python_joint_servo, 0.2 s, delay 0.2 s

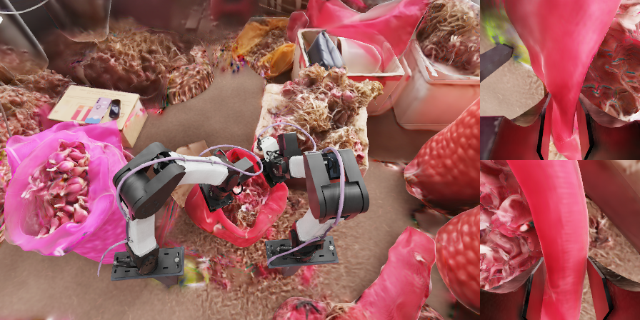R joints 4 87 28 -1 -15 -24, 274 -181 308, 46 30 -84, 54 -84 0, 47. L joints -54 108 58 -47 -19 -78, 173 28 306, 20 29 -94, 41 -89 -19, 26. Camera -185 -41 1190, 52 -3 -85, -7 -100 -1
right.servo_j([0.067, 1.521, 0.492, -0.020, -0.265, -0.427])
right.gripper.move(0.047)
left.servo_j([-0.951, 1.886, 1.004, -0.816, -0.333, -1.370])
left.gripper.move(0.026)

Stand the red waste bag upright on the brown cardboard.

right.servo_j([0.067, 1.525, 0.499, -0.006, -0.248, -0.428])
right.gripper.move(0.003)
left.servo_j([-0.951, 1.886, 1.010, -0.803, -0.323, -1.359])
left.gripper.move(0.000)
